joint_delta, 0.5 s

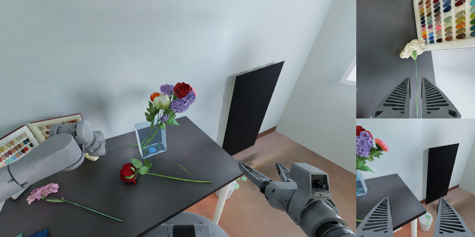R joints -143 5 8 -167 5 -25 6, 215 -258 197, 93 0 -36, -1 -100 -2, 119. L joints 67 65 20 -130 -142 -60 59, 409 394 90, 62 20 -76, 74 20 65, 28. Base. Camera -117 23 602, 84 0 -54, 0 -100 0

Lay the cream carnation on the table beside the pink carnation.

R500500500500500500500499 L453535553507442478456502 B500500500
